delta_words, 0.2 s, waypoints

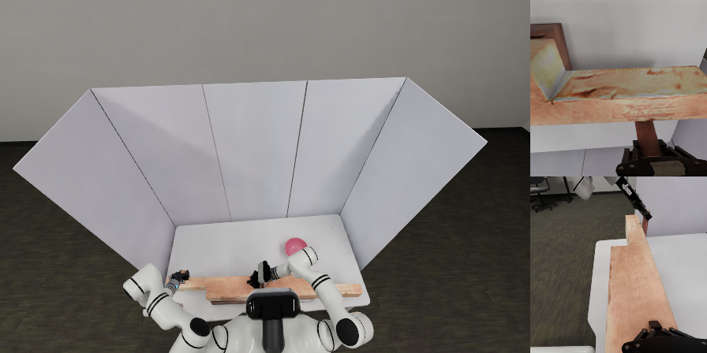R -78 1264 355, -72 70 -2, -3 0 100, 0. L -433 1238 395, -1 75 66, -100 0 -2, 30. Camera 1421, 0 75 66, 100 -1 0

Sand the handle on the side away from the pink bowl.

R right 3 down 3 near 1 tipright 1 L left 18 near 2 tipaway 0 close 30
